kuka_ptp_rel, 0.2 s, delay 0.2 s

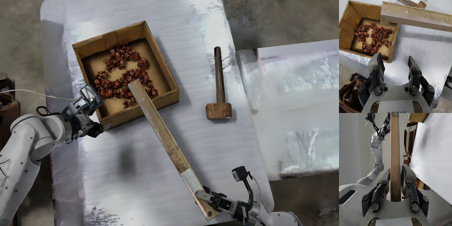R joints -131 -61 88 -134 14 -4 41, 261 -42 164, 48 88 2, 11 -3 -99, 23. L joints 32 -29 -31 -92 14 -35 -41, 521 212 207, 40 -65 -65, -86 -51 -2, 66. Camera 118 60 1209, 36 -4 -93, -12 -99 0

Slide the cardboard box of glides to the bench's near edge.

R: PTP_REL {A1 2.06, A2 0.59, A3 1.43, A4 -0.79, A5 0.05, A6 3.46, A7 -0.60}
R: GRIP(0.0)
L: PTP_REL {A1 -1.65, A2 -4.68, A3 1.32, A4 5.44, A5 1.20, A6 -3.20, A7 -1.37}
L: GRIP(61.1)
